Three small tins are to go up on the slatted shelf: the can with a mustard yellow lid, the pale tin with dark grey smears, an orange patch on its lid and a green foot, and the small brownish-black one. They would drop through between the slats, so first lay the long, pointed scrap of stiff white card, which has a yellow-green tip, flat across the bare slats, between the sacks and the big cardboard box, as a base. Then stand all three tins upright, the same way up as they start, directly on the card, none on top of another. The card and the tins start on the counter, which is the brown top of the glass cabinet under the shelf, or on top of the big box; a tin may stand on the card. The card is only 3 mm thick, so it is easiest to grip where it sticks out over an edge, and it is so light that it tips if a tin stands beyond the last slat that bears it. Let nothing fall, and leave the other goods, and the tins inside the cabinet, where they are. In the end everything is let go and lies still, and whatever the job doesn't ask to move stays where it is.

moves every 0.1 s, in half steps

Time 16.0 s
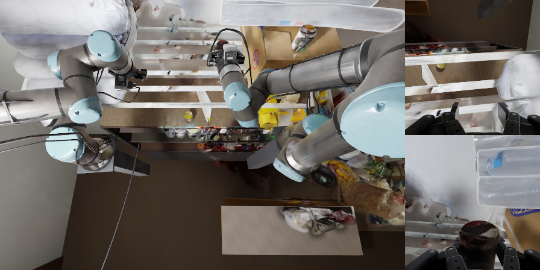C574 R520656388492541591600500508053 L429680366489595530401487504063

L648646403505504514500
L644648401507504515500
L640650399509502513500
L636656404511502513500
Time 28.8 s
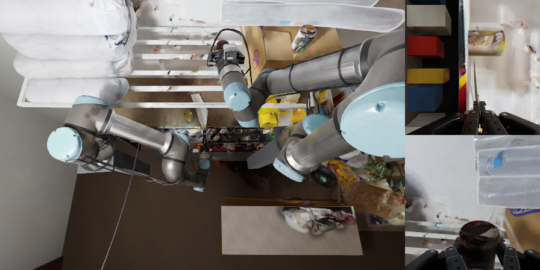C574 R520656388492541591600500508053 L505850362500500600500400500004

L532368392
L536354374502502500497
L539346363
L537342354502504500497
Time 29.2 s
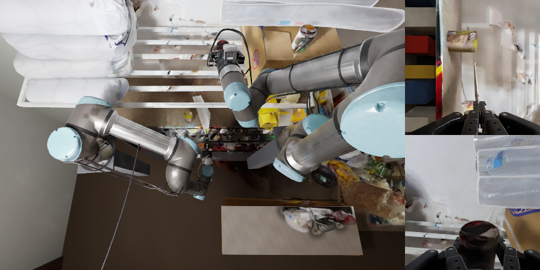C574 R520656388492541591600500508053 L509833348501500600500400500004

L536340350
L534340348500506500497
L532338348
L528338348
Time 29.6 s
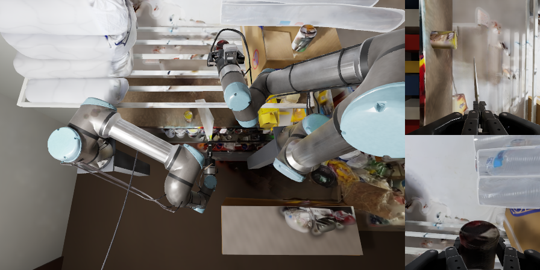C574 R520656388492541591600500508053 L513814330503500600500400500004

L526338348500506502497
L522336349500506502497
L518336349500508502497
L514334351500508500497
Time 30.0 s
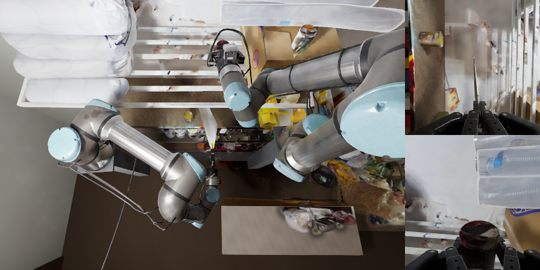C574 R520656388492541591600500508053 L517795312505500600500400500004

L512332352500510500497
L507330354500510500497
L505328356500510500497
L503326358500512500497
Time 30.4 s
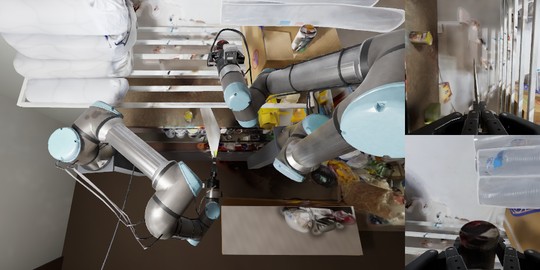C574 R520656388492541591600500508053 L518774294509500600500400500004

L501326360500512500497
L497324363500512500497
L494322365500514502497
L490316373500514502497
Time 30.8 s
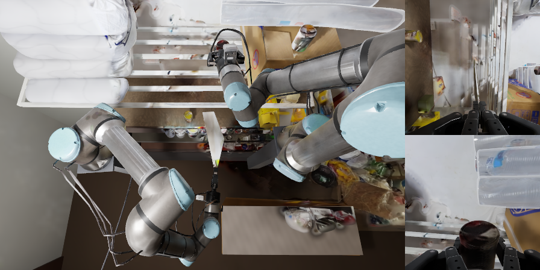C574 R520656388492541591600500508053 L518753278513500599500400500004

L488312377500514502497
L486312393500514502497
L485314409502514500497
L485326435502514500497
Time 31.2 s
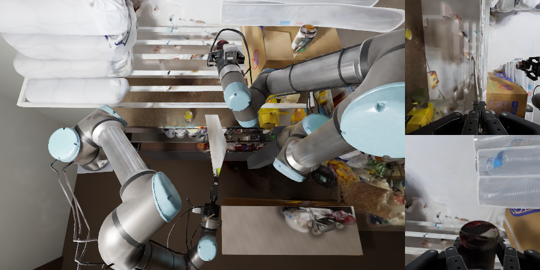C574 R520656388492541591600500508053 L517731265519500598500400500004

L487336459502512500497
L489358493502510500497
L492374519502508500497
L495398560502506500497
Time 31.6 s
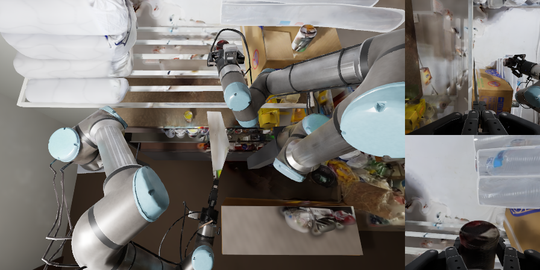C574 R520656388492541591600500508053 L515713262523499597500400499004

L497416592
L500438634
L499454664500500500497
L499472689
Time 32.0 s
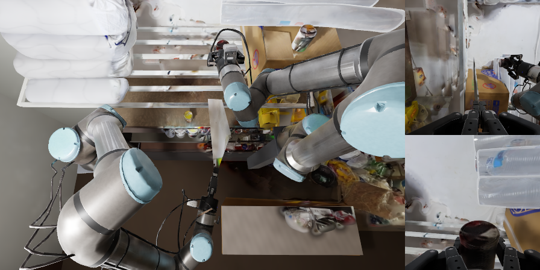C574 R520656388492541591600500508053 L515704276524499597500400499004

L498484704498498500497
L495496714
L491504720500496500497
L487510720
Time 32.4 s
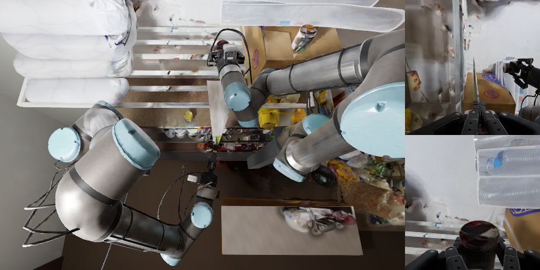C574 R520656388492541591600500508053 L515703302523500597500400500004

L485516719
L482520707
L481522695
L480522673
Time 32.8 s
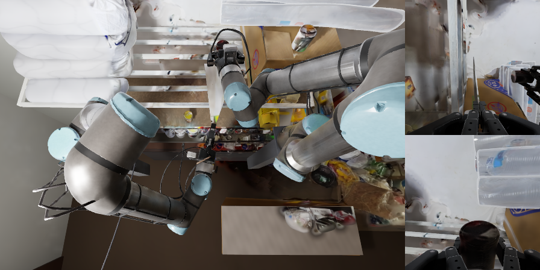C574 R520656388492541591600500508053 L513705327522499598500400499004

L482522655498500502497
L484520629
L485518609
L488512575
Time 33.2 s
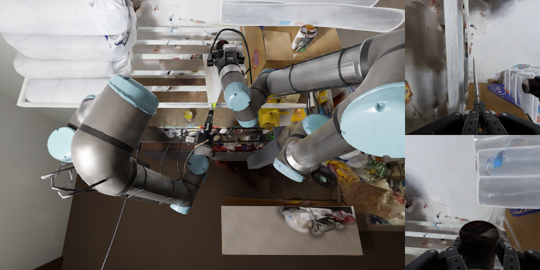C574 R520656388492541591600500508053 L511708344521500598500400500004

L492508550
L496504526
L499502514
L500502506
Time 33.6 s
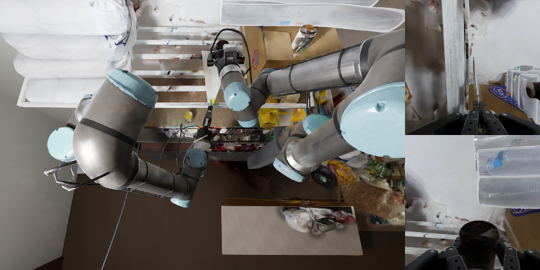C574 R520656388492541591600500508053 L510708348521500598500400500004

hold
hold
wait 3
L502512504
L501524510
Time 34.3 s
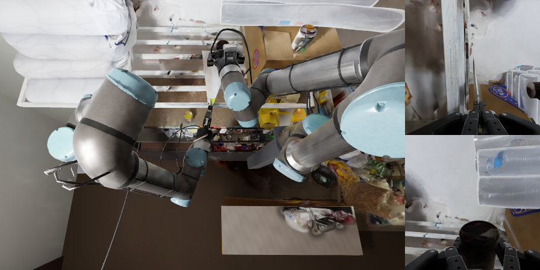C574 R520656388492541591600500508053 L510709349522500598500400500004

L501538512
L501546512
L501544510
L500538506
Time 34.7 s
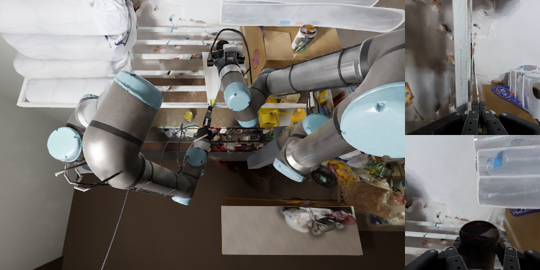C574 R520656388492541591600500508053 L510713350522500598500400500004

L500528504
L500520502
L500512500502498500523
L500508500502498500523
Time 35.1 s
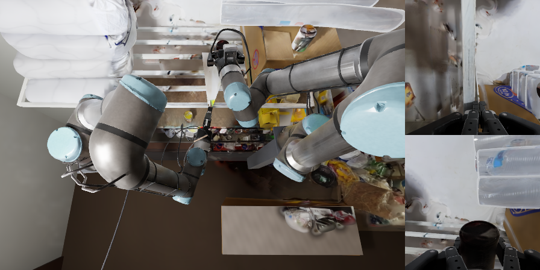C574 R520656388492541591600500508053 L510716350522500598501400500004

L500504500500498498523
L500504500500498498523
L500502500500500500511
hold
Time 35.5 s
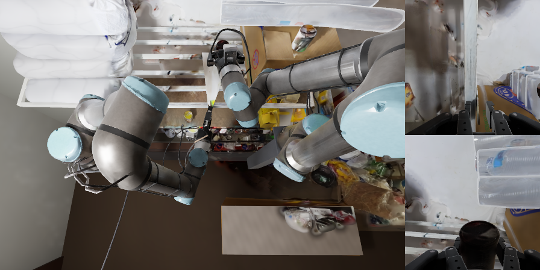C574 R520656388492541591600500508053 L510716350521500598500400500027

hold
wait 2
L496500480
L491500457
R495516512500506500490 L486498429
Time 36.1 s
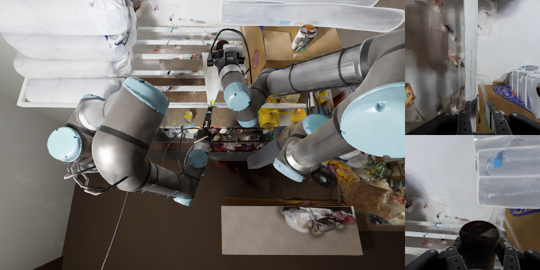C574 R520656388492541591600500508053 L510717348521500598501400500027

R490534523498514500490 L481498408
R483558541496524500490 L475510406498496494500
R478578554494532500490 L471520409497492488500
R472604572494540500490 L467544433494486479500
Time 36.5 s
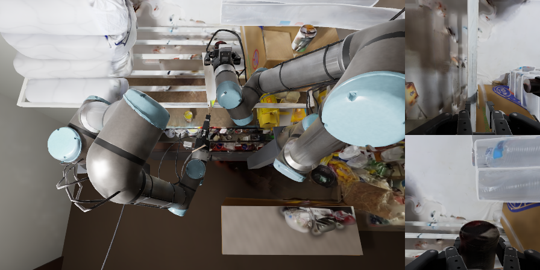C574 R518662392500542591600500500053 L507718338520500598499400500027

R469622586494546500490 L468564453490482473500
R470634598498550500490 L465588481487476463516
R472640604500552498490 L464608501483470455516
R476634604502550498490 L460630523482464446531
